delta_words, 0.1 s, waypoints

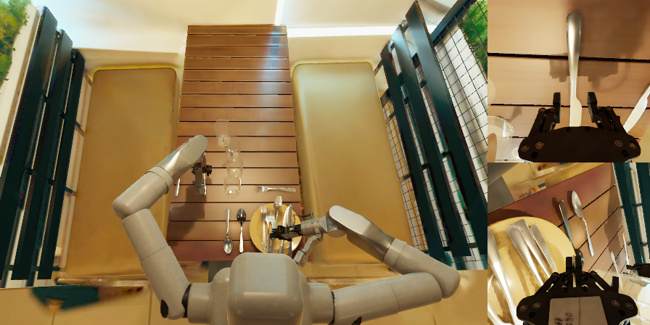R 129 1107 147, -79 60 -11, -60 -74 32, 2. L -171 1179 436, -1 100 -1, -100 -1 -7, 33. Camera 1231, 1 92 39, 100 -1 0

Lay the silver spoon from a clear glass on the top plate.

R right 12 down 20 near 24 tipaway 3 ccw 4 tipright 3 close 2 L away 1 tipaway 0 close 1
